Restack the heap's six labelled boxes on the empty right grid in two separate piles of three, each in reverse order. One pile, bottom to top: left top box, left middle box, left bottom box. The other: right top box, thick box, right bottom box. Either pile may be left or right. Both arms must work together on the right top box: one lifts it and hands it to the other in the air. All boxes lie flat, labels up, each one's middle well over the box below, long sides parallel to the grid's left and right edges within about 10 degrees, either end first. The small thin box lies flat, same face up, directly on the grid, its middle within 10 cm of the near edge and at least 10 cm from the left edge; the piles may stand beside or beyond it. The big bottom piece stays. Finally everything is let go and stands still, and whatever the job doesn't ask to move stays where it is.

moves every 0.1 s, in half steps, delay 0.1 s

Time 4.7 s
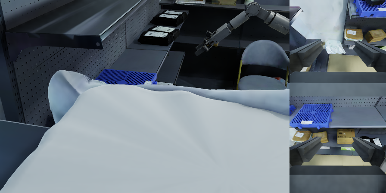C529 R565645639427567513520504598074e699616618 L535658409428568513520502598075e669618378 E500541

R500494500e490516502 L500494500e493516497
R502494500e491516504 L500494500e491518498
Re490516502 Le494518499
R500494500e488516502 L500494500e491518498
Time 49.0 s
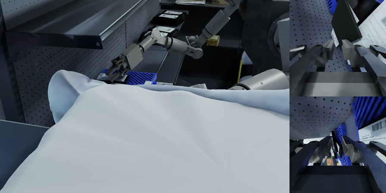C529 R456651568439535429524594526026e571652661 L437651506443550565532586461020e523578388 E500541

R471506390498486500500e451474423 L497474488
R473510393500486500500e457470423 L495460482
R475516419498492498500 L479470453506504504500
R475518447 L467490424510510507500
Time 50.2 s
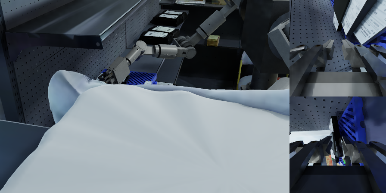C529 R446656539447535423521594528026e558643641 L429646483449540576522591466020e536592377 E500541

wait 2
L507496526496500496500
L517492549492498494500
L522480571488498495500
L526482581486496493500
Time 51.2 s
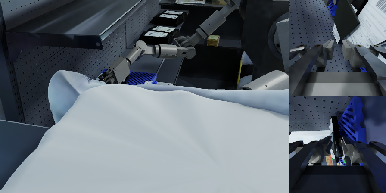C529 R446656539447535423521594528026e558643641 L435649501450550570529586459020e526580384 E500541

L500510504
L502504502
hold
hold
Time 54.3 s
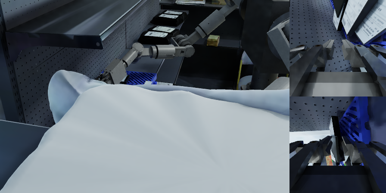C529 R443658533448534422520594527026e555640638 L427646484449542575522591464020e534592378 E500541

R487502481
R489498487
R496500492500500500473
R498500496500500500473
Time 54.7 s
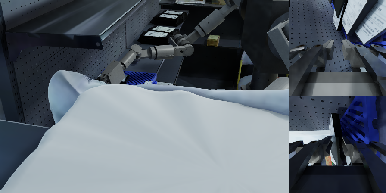C529 R441658531448534422520594528020e554638635 L427646484449542575522591464020e534592378 E500541

R500496496498500498485
R500504500500500500489
R500502500500500500489
R500498500500500500489
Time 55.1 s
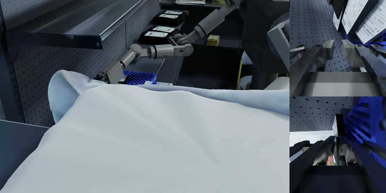C529 R440656530447533422519595526011e553637634 L427646484449542575522591464020e534592378 E500541

R500478500496500502490
R502458500492500506490
R502462500491500509491
R500470502489500509493
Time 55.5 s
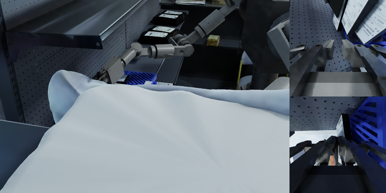C529 R440651530446529421516596524006e554638635 L427646484449542575522591464020e534592378 E500541

R498484502492500504493
R500498500498500500493
hold
hold
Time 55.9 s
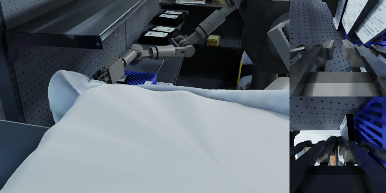C529 R440648530446524419513597520006e556640636 L427646484449542575522591464020e534592378 E500541

R511496519
R523494541
R536494568
R547490587500502500493
R550494599
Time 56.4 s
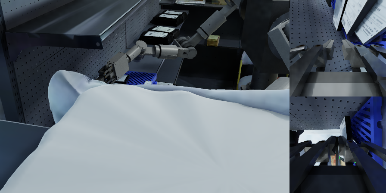C529 R447646540446523419513597519006e561645643 L427646483449542575522591464020e535592378 E500541

R554498605500504500494
R554506607
R556512605
R556518605e570524564
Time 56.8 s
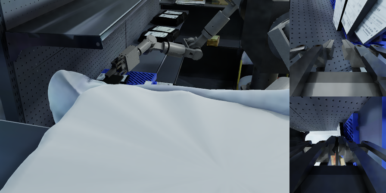C529 R458645562444523420513597518006e573653659 L427646483449542575522591464020e535592378 E500541

R556524603500504500494e578522560
R556524603
R556526603
R556524603500502498494
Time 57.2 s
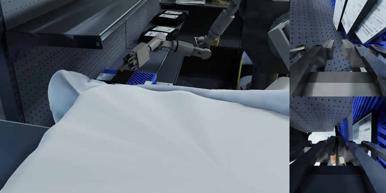C529 R470649584443522421514597518006e588656674 L427646483449542575522591464020e535592378 E500541

R556524603
R556522605500502500494
R556522605500504500494e583492543
R556522603e580488535
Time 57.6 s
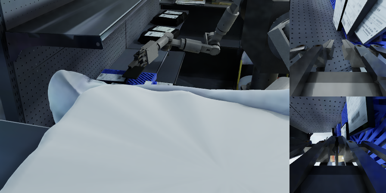C529 R482653607442522422514598517006e605655687 L427646483449542575522591464020e535592378 E500541

R558522601498502498494
R549526585
R538532570
R520538537
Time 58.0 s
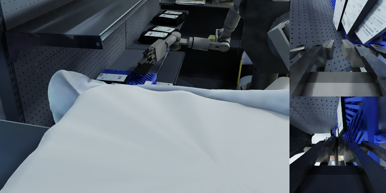C529 R493658627441521422513598517006e619653694 L427646484449542575522591464020e535592378 E500541

R507544510
R502532502
R502518500
R500508498
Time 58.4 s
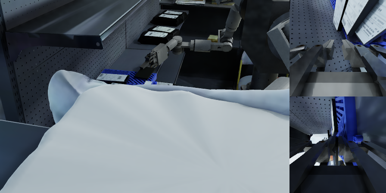C529 R495666631440522423514598517006e622653693 L427646484449542576522591464020e534592378 E500541

hold
hold
hold
R500500500506502496514
R500498500511502491509
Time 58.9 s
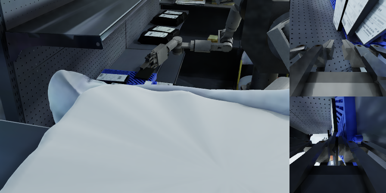C529 R495666631440523423515597517006e622652694 L427646484449542576522591464020e534592378 E500541

R500496498517500489514
R496496500523498485508
R496494500523498487511
R496494502521498489508
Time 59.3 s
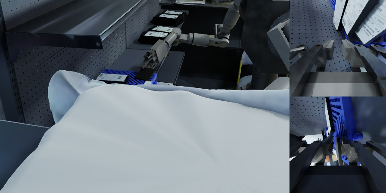C529 R495666631443539427526592529020e618648702 L427646484449542576522591464020e534592378 E500541

R509498519514500493506
R516498537
R520486537494500504500
R520472533486500509500
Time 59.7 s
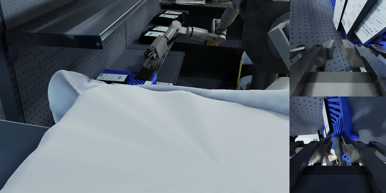C529 R497663635445544429527590535025e617645708 L427646483449542575522591465020e535592378 E500541

R510466501485500511500
R502464470483502511500
R490476430490502507508
R482490399498502500508
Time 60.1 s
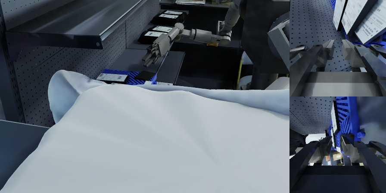C529 R498658632442534426522594526026e621647704 L427646483449542575522591464020e535592378 E500541

R477490387502502500511
R477490383502502500508
R477490383502502502507e449538421
R477490383e448536409
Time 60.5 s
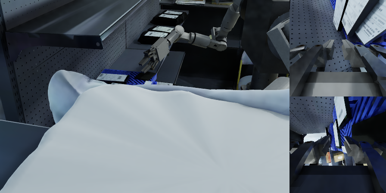C529 R493656606440535428523594526037e612654691 L427646484450542576522591464020e534592378 E500541

R476488381502502500500
R476486381
R476486381502502500500
R476486381
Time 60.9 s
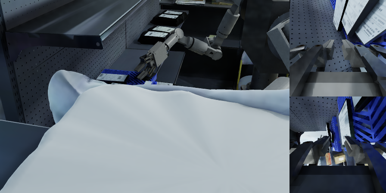C529 R489654583439536429524593527038e602659673 L427646484449542576522591464020e534592378 E500541

R476484381500502500500
R476486381500504498500
R478490381
R478494381502502500500
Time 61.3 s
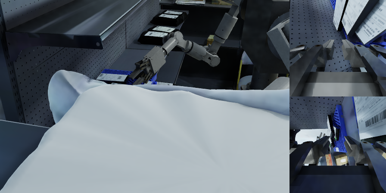C529 R484651558438537431526593527038e594660650 L427646484449542576522591464020e534592378 E500541

R478500381
R478504381500502500500
R478512381502502498500
R480516381e460470438
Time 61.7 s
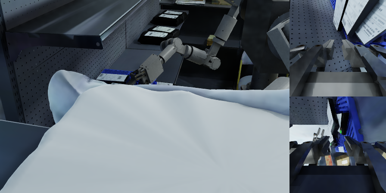C529 R478654529437539433528592528038e588654629 L427646484449542576522591464020e534592378 E500541

R477516389500502500500e453470455
R474520399
R473520428
R473522456
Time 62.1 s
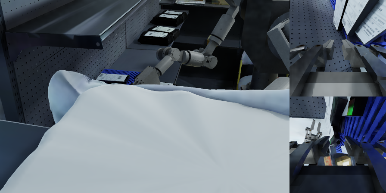C529 R474658510437539433528592528038e581649619 L427646484449542576522591464020e534592378 E500541

R478514475e454486509
R487506487e457490519
R492502497
hold
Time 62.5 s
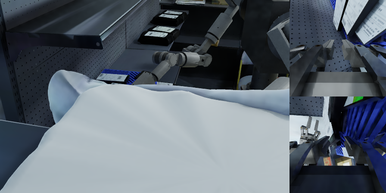C529 R471660504437539433528592528038e575646618 L427646484449542576522591464020e534592378 E500541

hold
hold
R488506493
R475510484502500498500
R473506478
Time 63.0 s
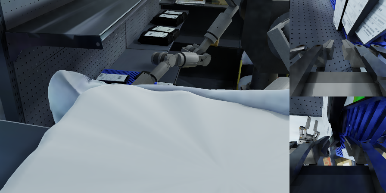C529 R468662503437540434529591529038e572644618 L427646484449542576522591464020e534592378 E500541

R475502478e460476499
R483500481e462482506
R485496487
R492498493500500502491
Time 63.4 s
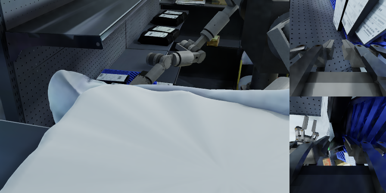C529 R464662499437541433529591529038e566640617 L427646484449542576522591464020e534592378 E500541

R496498498498500502491
R498482498494500506488
R500468500489500513494e496512526
R500462500485500515491e496514532
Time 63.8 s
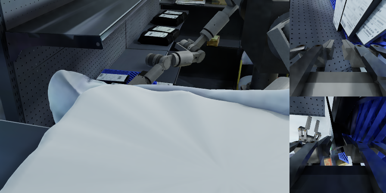C529 R463658498435534432524594524025e565640618 L427646484449542576522591464020e534592378 E500541

R498460502487500517494
R500468500491500511476
R500478500496500504479
R500472500498500502482
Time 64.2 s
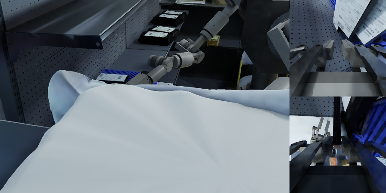C529 R463652498433524430516597517018e565642621 L427646484449542576522591464020e534592378 E500541

R500466500500500500482
R500480500500500500482e486494507
R500494500e489498509
hold
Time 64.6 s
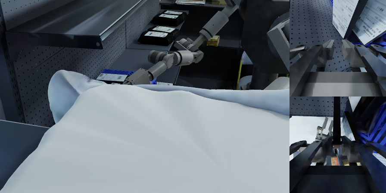C529 R463648498433524429517597516018e564642622 L427646484449542576522591464020e534592378 E500541

hold
hold
R507494522
R513488541498502500490
R520482569496504500490
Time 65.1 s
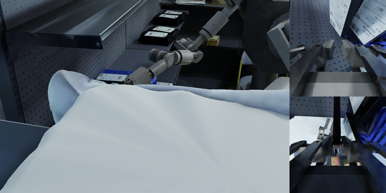C529 R464646501433523429516597516018e565644625 L427646484449542576522591464020e534592378 E500541

R530480590496504500490
R530486604496504500490 L490506507494500494500
R533490610494506498490 L483510515487500491500
R535500612494506498490 L469510526479502489500
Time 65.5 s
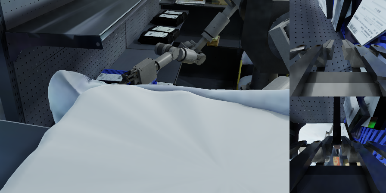C529 R471641519431520430516598512018e572652639 L427648484451546574526589462020e532589380 E500541

R537506614494506500490 L458516532473502483500
R534510616496506500490 L469520528479502491500
R534510614496504498490 L489528521488502497500
R534514612494504498490 L502534508494500496500
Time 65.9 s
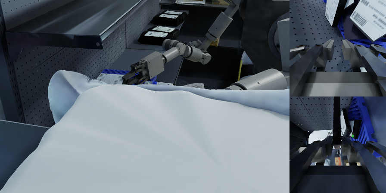C529 R478641544428517432517598507018e584658658 L420652489455560566533580450020e522579391 E500541

R535520610494506500490e576506590 L506522502
R535530608496506500490e582500587 L506514498
R535536606496506498490 L504510498
R528542590496504500490
